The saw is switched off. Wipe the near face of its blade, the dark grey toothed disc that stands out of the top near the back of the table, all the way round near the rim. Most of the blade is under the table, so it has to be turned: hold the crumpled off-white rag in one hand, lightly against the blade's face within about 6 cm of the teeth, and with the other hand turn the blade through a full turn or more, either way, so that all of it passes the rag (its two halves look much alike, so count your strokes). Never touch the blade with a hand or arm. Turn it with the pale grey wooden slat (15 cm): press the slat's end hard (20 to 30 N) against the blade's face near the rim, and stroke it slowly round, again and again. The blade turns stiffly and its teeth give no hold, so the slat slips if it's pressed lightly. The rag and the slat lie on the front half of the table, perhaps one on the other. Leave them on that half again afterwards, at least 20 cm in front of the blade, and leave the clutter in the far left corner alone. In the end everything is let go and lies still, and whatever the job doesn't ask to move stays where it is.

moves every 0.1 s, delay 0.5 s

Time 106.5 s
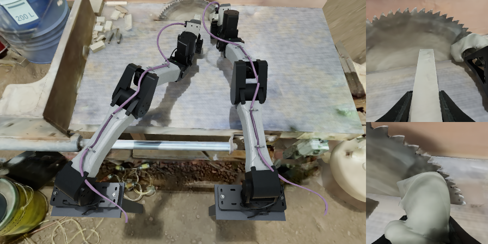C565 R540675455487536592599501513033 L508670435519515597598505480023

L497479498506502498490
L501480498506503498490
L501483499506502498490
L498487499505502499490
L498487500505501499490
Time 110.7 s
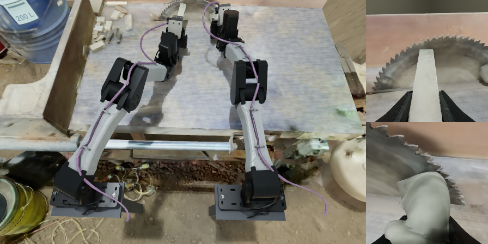C565 R540675455487536592599501513033 L496662438518498598598502482023

L485471519502498497490
L481473519502497497490
L477475519502496497490
L475476519501494497490
L474477519501492497490
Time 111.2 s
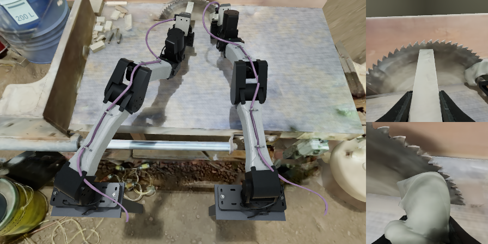C565 R540675455487536592599501513033 L504660438522501597597503478023

L472478520501491497490
L470480520501490497490
L469481520501489497490
L467482521501489497490
L465483521500488497490
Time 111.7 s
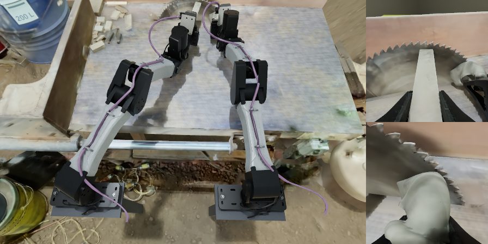C565 R540675455487536592599501513033 L510659438528503596596503472023

L464484521500487497490
L462485522500487497490
L461487522500486497490
L460488522500485497490
L458487519501482497490
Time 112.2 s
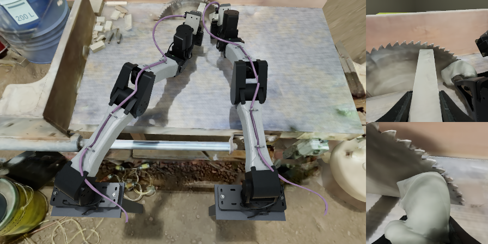C565 R540675455487536592599501513033 L514659438530505595595503469023

L457487516501479497490
L467490509501481498490
L479493503501483498490
L478490496501484499490
L478487490501486499490
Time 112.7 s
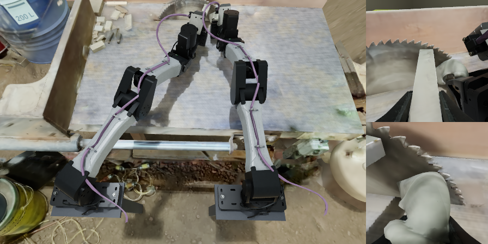C565 R540675455487536592599501513033 L518660438532507594595503468023

L466483490502490498490
L463462492508494496490
L471445497512497494490
L473443503514498493490
L479452504513500494490
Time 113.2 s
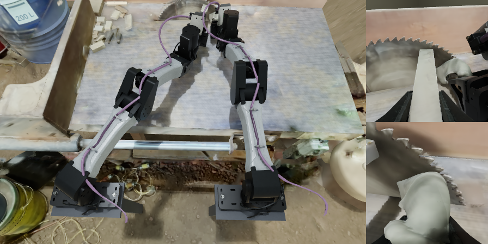C565 R540675455487536592599500513033 L516663437525509596597503475023

L484467501510501496490
L493477498507502498490
L497481498506502498490
L501483498506503498490
L499485499505502498490
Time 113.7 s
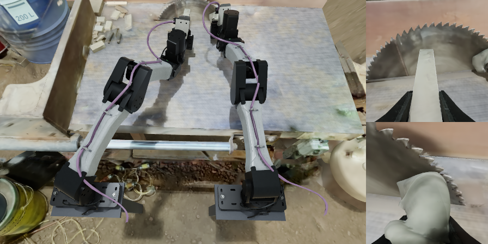C565 R540675455487536592599500513033 L500664437515508599599503484023

L497488499505502499490
L496488500505501499490
L495490501505501499490
L494492502505500499490
L492494503505500498490
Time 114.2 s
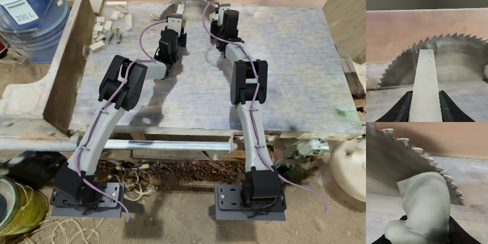C565 R540675455487536592599501513033 L494662438515503599599502485023

L491495503505500498490
L492494503504499499490
L493493503503499499490
L493492503503498499490
L493492503503498499490
